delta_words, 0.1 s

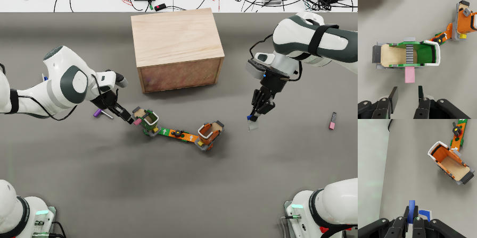R 275 811 362, -34 71 -62, -4 64 76, 9. L -177 896 387, 48 85 -21, 64 -50 -58, 36. Camera 1028, 2 92 40, 100 -2 0

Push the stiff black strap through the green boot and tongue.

R left 36 up 5 away 4 tipaway 5 ccw 4 tipleft 5 close 9 L right 0 tipaway 0 open 1
